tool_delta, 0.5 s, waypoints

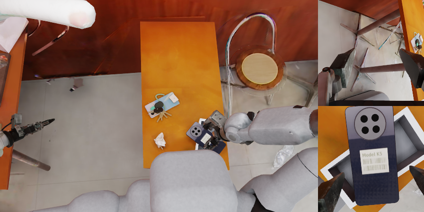R 207 1175 317, -16 98 14, 63 0 77, 88. L -492 1144 388, 60 55 58, 72 -69 -9, 61. Camera 1273, -1 93 37, 100 1 0

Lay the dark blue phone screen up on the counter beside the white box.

R499500500500500500500 L457635594448502487516
